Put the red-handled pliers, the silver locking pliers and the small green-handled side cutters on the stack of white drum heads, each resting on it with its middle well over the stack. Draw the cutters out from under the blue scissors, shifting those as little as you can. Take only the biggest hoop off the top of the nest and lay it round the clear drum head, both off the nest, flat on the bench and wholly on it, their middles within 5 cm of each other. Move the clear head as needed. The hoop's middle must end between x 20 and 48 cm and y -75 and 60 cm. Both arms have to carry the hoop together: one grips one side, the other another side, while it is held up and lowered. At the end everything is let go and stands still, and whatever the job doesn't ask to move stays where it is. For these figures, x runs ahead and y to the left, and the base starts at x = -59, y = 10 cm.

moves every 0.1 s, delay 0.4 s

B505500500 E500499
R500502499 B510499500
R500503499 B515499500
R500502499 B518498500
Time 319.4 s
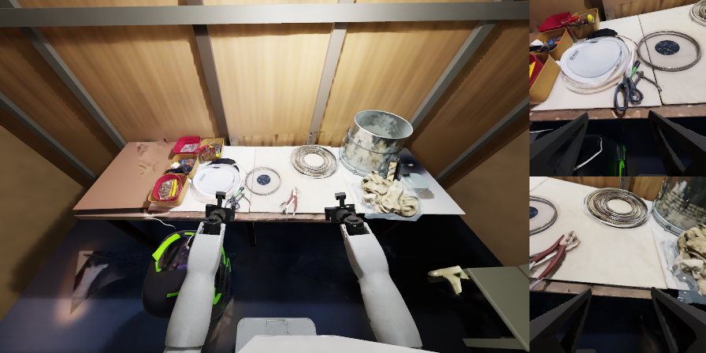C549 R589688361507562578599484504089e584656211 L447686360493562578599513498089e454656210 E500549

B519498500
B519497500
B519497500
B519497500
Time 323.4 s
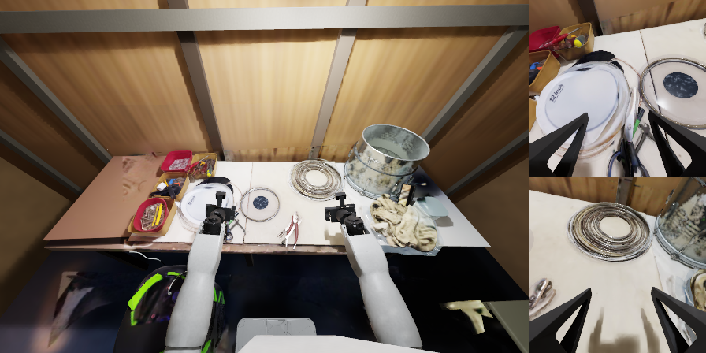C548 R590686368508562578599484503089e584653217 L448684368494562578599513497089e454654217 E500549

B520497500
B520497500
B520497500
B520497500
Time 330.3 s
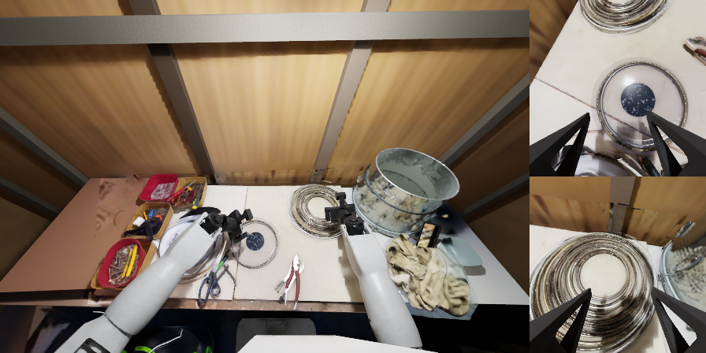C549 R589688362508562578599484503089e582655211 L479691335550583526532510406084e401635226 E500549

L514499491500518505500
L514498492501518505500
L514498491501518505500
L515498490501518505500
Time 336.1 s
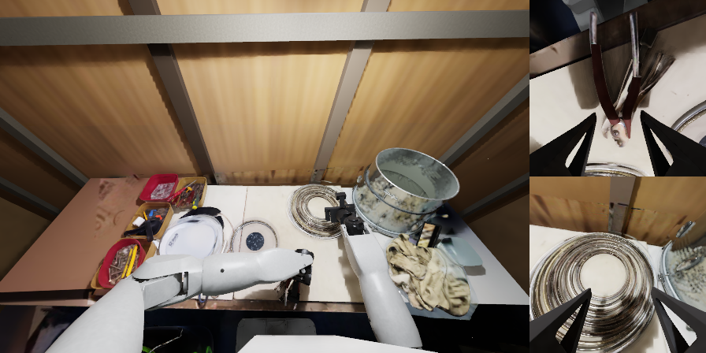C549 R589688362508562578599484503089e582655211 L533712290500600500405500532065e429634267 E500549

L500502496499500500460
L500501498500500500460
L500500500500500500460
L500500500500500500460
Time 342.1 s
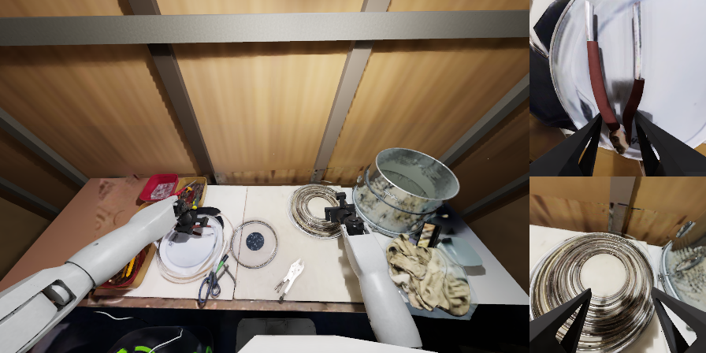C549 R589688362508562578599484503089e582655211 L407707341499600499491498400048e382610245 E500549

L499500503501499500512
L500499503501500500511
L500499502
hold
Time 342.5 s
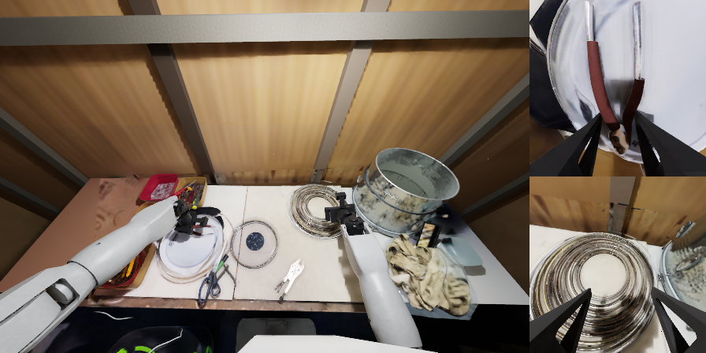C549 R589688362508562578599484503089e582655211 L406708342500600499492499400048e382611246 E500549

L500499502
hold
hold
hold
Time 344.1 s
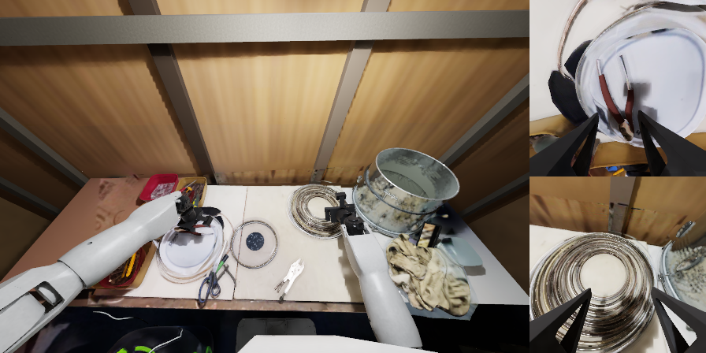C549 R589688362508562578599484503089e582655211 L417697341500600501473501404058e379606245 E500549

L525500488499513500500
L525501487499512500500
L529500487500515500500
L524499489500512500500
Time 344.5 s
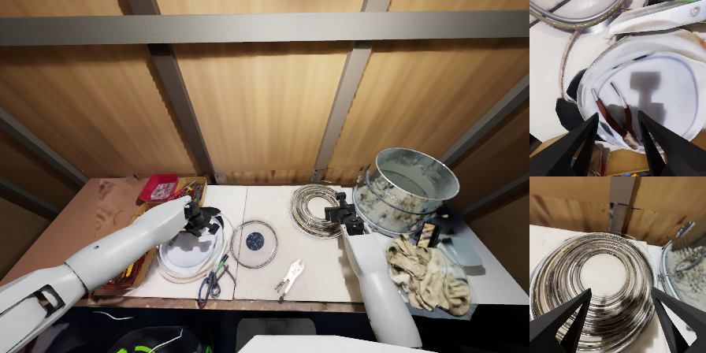C549 R589688362508562578599484503089e582655211 L428698335500600501453501412058e379607245 E500549

L527499488500513500500
L530499487500516500500
L523500489499512500500
L527499489499513500500
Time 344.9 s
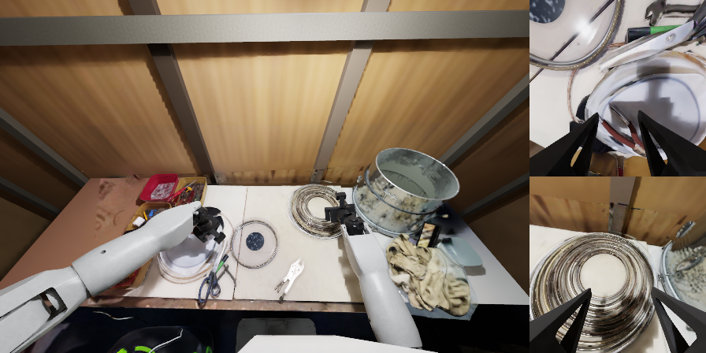C549 R589688362508562578599484503089e582655211 L439699330501600500438501421058e380608245 E500549

L530499487500516501500
L524499490500512500500
L528499488500513499500
L529499487500516500500e510511502
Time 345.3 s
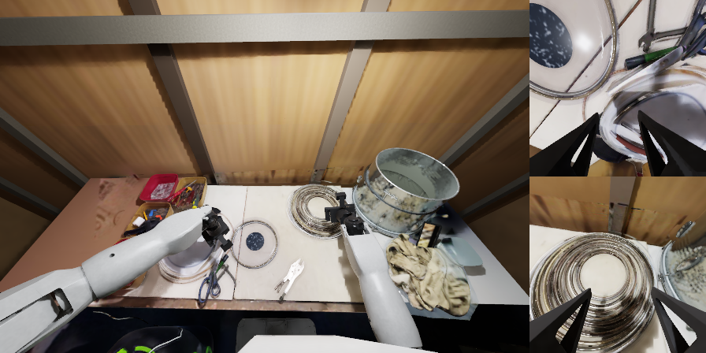C549 R589688362508562578599484503089e582655211 L448699326500600500425500434058e382610246 E500549

L523499489500512501500e509510502
L529500488499512499505
L531501485499515500505
L523501487499512501500
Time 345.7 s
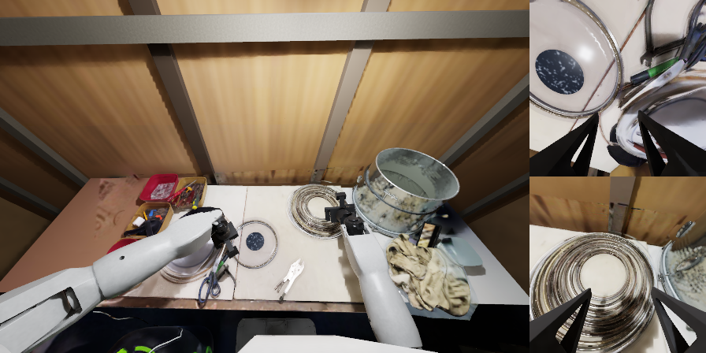C549 R589688362508562578599484503089e582655211 L458698321499600501413500451058e385612248 E500549

L528499488500513499500
L530498489501516500500
L524497492501512500500
L528499488500513500500
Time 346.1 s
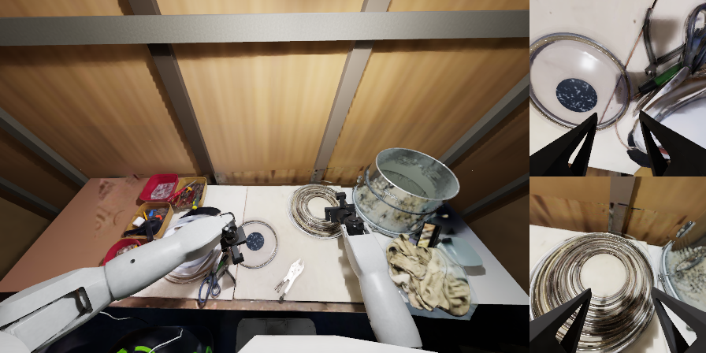C549 R589688362508562578599484503089e582655211 L470699316500600499406500467062e388616250 E500549

L530499487499516500500
L523500490500512501500
L528498491500512499500
L530498488500516500500
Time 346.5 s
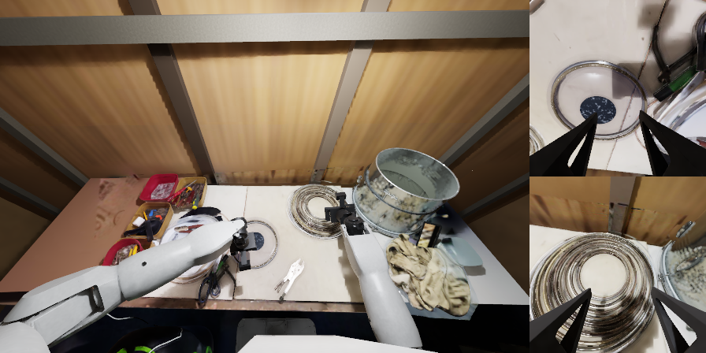C549 R589688362508562578599484503089e582655211 L480698312501600500401501485062e392618252 E500549

L524499489500513501500
L528498489501513500500
L530499488501516500500
L523499490500512500500
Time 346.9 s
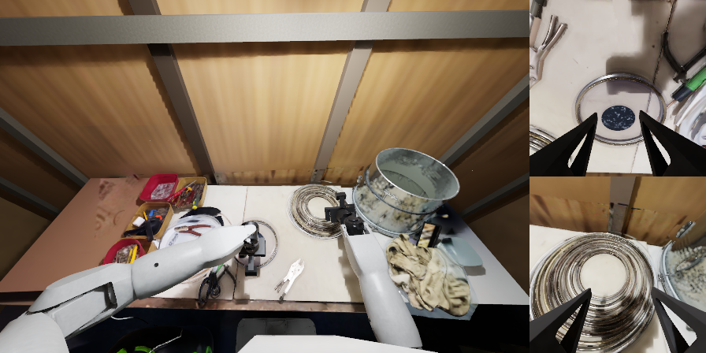C549 R589688362508562578599484503089e582655211 L489699307500600499400500505062e397621255 E500549

L528498490500512499500
L530498488500516500500
L523499491500512501500
L528499489500512500500e517498520
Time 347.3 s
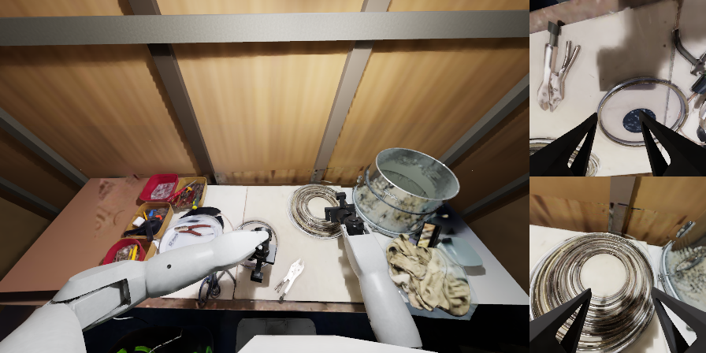C549 R589688362508562578599484503089e582655211 L501699302500600499403501524062e403624259 E500549

L530499488501516500500e519495525
L523497495501513500500
L526494498501511499500
L525498493501512500500e519494522
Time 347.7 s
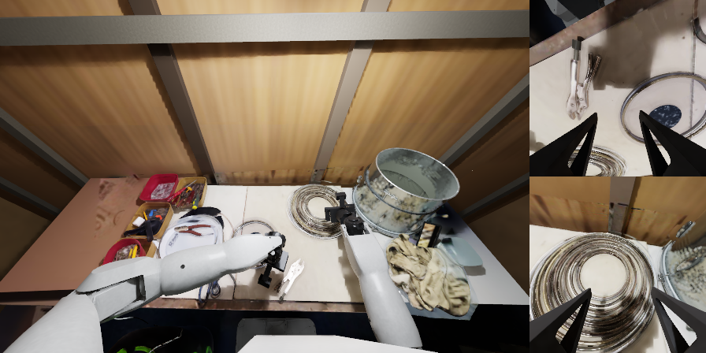C549 R589688362508562578599484503089e582655211 L511698297500600499409500541062e410626263 E500549

L524500490501512500500e519492524
L516497497501508500500
L511499505501504500500
L507508501501503500500
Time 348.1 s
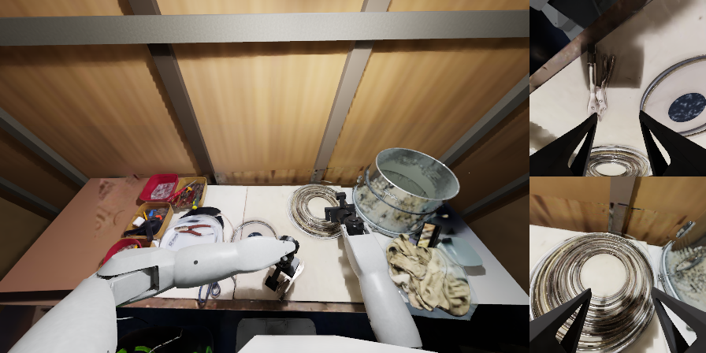C549 R589688362508562578599484503089e582655211 L520698294500600499418500557062e416625270 E500549

L507511498
L507509494500502500500e508499506
L507508492499503500500e507498507
L505506497
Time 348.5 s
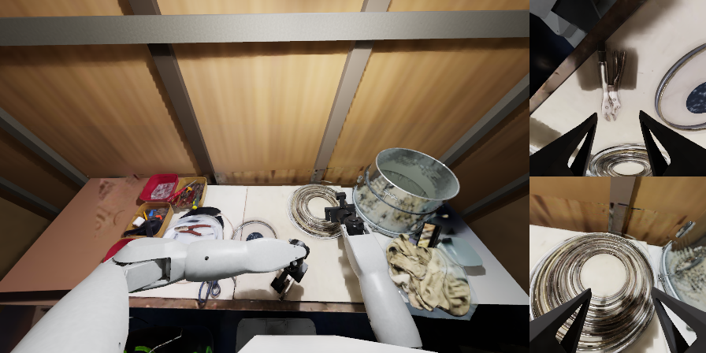C549 R589688362508562578599484503089e582655211 L526698294500600501423499564062e421623276 E500549

L505503504501501500500
L505504502
L504504498500502500500
L502502498
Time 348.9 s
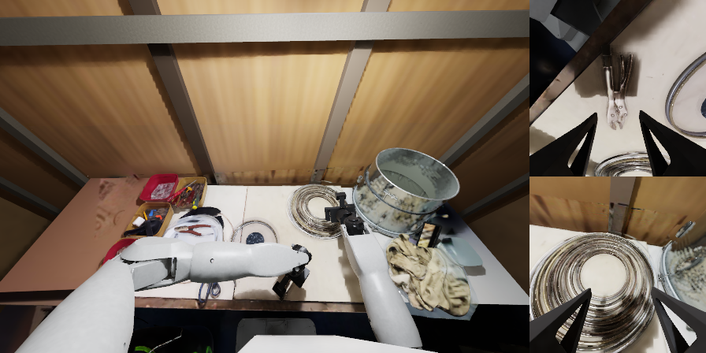C549 R589688362508562578599484503089e582655211 L528703290500600499425500566062e423624276 E500549

hold
L499501499
L499502499
hold
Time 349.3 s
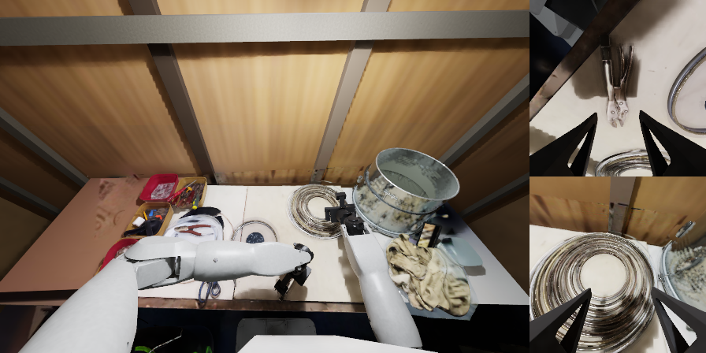C549 R589688362508562578599484503089e582655211 L530703291500600500426500567062e425624277 E500549

hold
hold
hold
L500510500
L501519501
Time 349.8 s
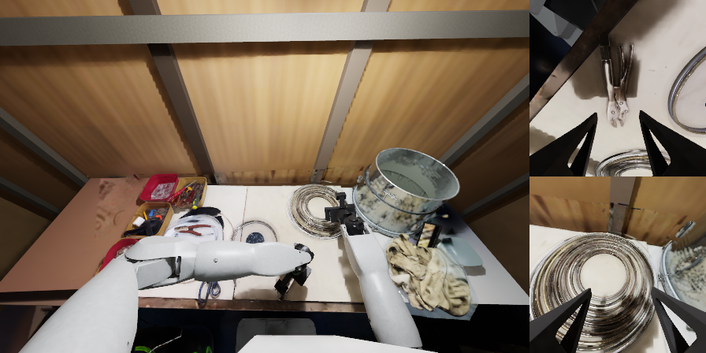C549 R589688362508562578599484503089e582655211 L530704291500600500426500567062e425625277 E500549

L500521501
L501517497
L501511498
L502508499
L502507500
L500509499
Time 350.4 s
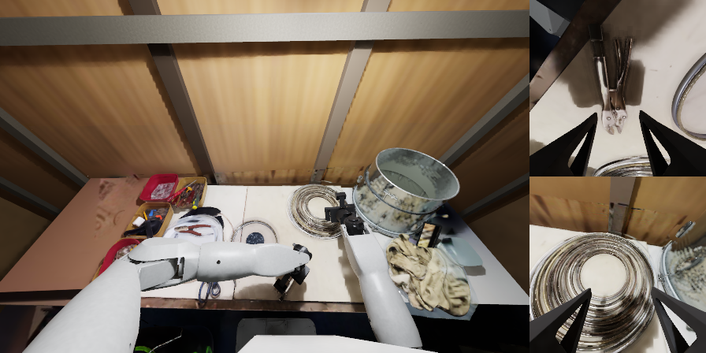C549 R589688362508562578599484503089e582655211 L529711293500600501426499567062e426626276 E500549

L500509498
L501508498
L501508499
L502505499
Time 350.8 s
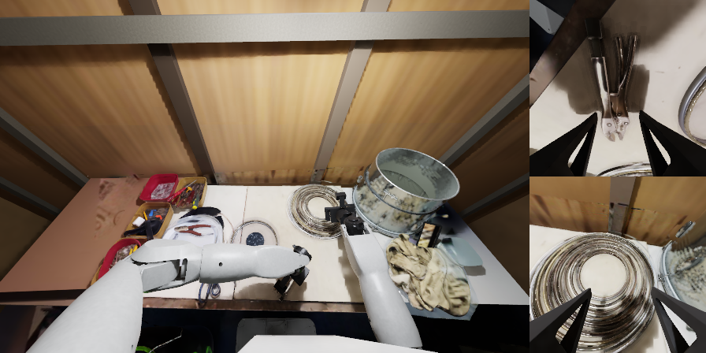C549 R589688362508562578599484503089e582655211 L530713293500600501426499567062e427627276 E500549

L501502499500499500460
L501500499500500500460
L501500499500500500460
L501500500500500500460
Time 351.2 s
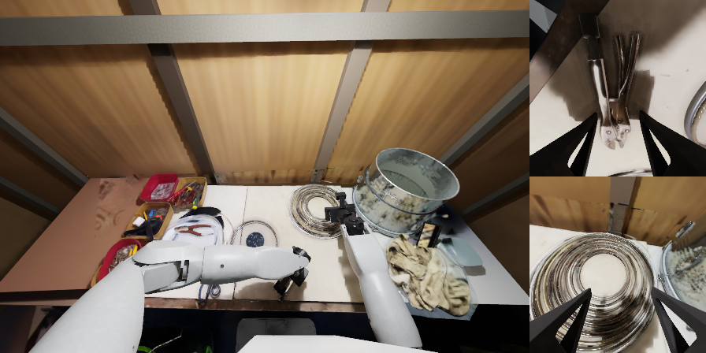C549 R589688362508562578599484503089e582655211 L530716293500600501426499568062e428627275 E500549

L501500500500500500460
L500500500500500500460
hold
hold
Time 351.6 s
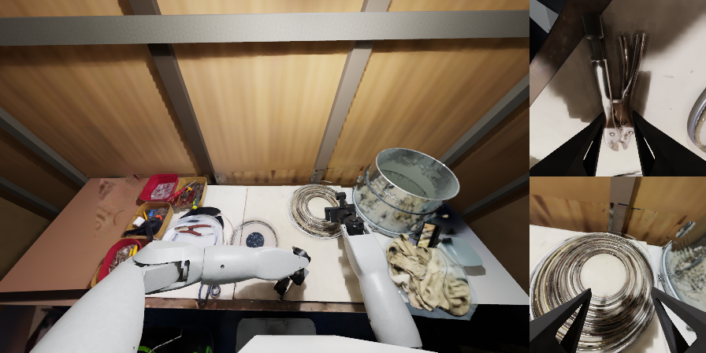C549 R589688362508562578599484503089e582655211 L530716292501600500426500567042e428627275 E500549

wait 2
L499478500
L498455501500498500490
L493452502499495499490
L486459513501491498490
L471477518502486500490
L461491515501482501490
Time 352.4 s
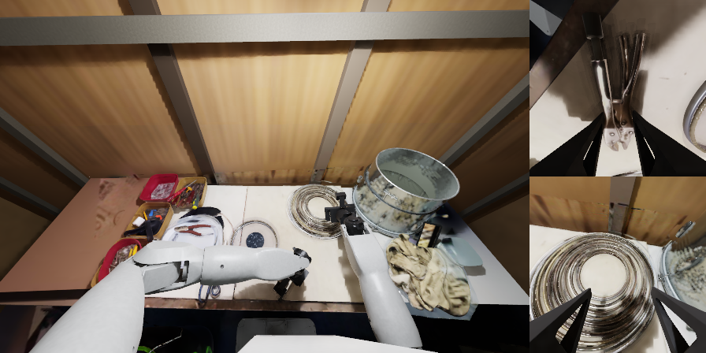C549 R589688362508562578599484503089e582655211 L529711288498600499426499567042e426626275 E500549

L472498507500488501490
L474498507500488500490
L473498507499485499490
L479497506499488498490
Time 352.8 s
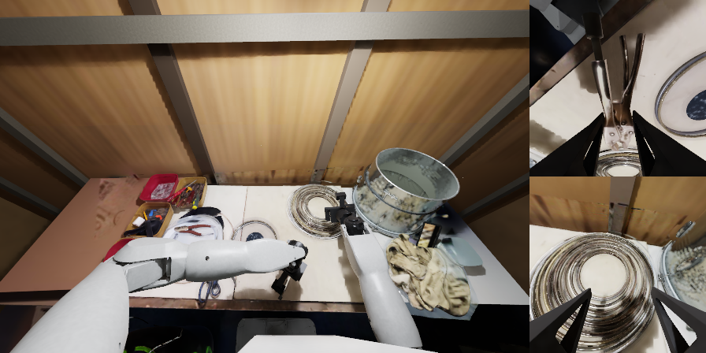C549 R589688362508562578599484503089e582655211 L521700294500600500415500553042e418623274 E500549

L470500508500487500490
L467498511501483500490
L476496509500488500490
L472498508500488500490
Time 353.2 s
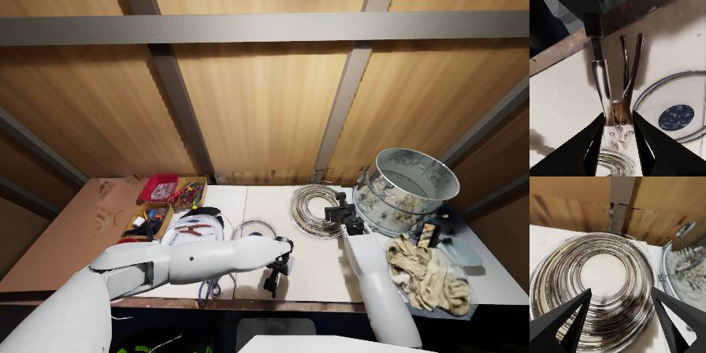C549 R589688362508562578599484503089e582655211 L511700296500600499407500538042e409620270 E500549

L469498510500484499490e479495482
L477497508500487499490e484497485
L471500507500487501490
L468500507500484500490
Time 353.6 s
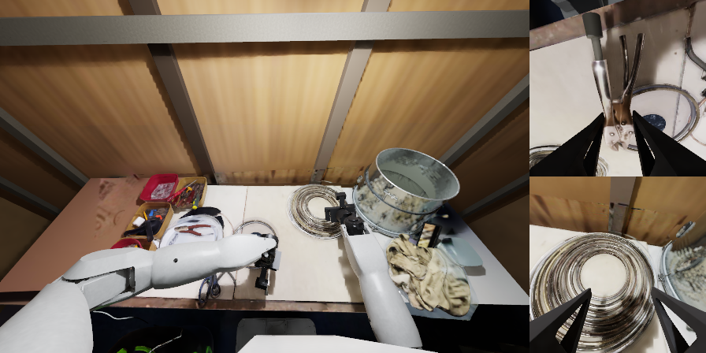C549 R589688362508562578599484503089e582655211 L500701299498600500402498520042e401618265 E500549

L477497508500488499490
L470498509500487500490
L467497512500483500490
L477497509501487499490
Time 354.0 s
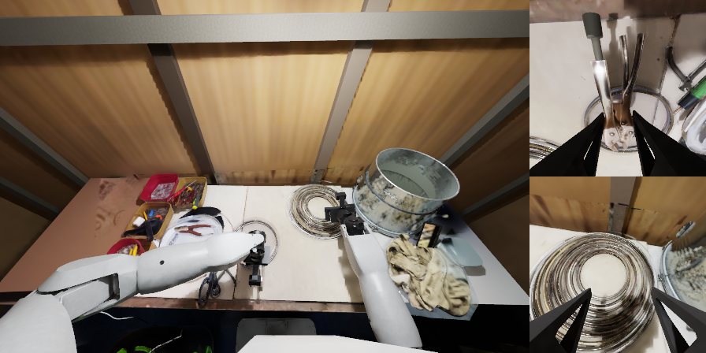C549 R589688362508562578599484503089e582655211 L491700302500600500400500499042e395616260 E500549

L471498509501487501490
L468499509500484500490
L476497509500488499490
L470498510500487501490
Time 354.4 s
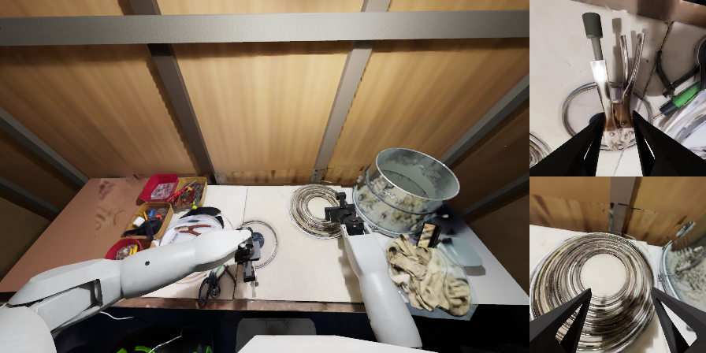C549 R589688362508562578599484503089e582655211 L479700305499600499402499481042e389613255 E500549

L467497512501484500490
L475497510501488500490
L471498509500487500490
L468498510500483500490
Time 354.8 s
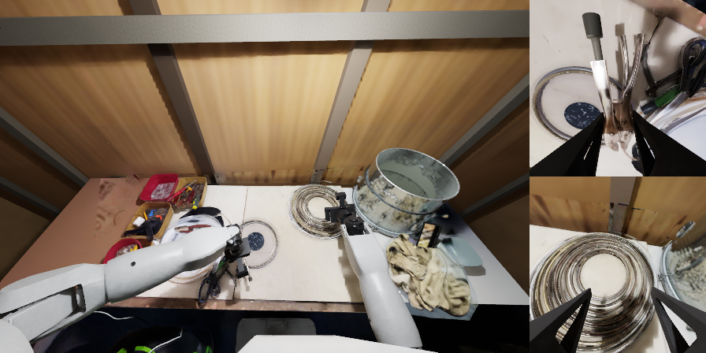C549 R589688362508562578599484503089e582655211 L469701308499600499407499463042e384610251 E500549

L475497509501488500490
L470498510501487501490
L468498511500484500490
L475497510501487500490
